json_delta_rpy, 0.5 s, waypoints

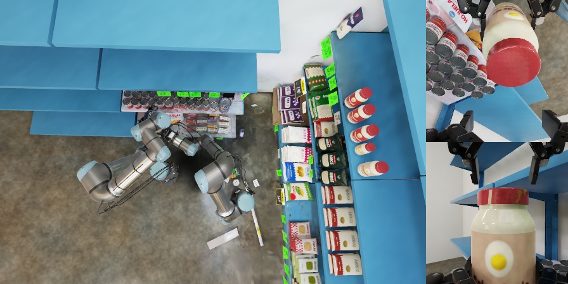R 259 430 216, 22 97 0, 97 -22 0, 70. L 276 480 333, 15 63 -76, -97 23 0, 87. Camera -18 -3 1656, 21 2 -98, 33 -94 5

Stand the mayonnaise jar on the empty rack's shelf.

{"right": {"position": {"x": 9.3, "y": 26.0, "z": 6.9}, "rotation": {"roll": 0.1, "pitch": 0.0, "yaw": -6.9}, "grip": 0.34}, "left": {"position": {"x": -0.1, "y": 0.1, "z": -0.1}}}
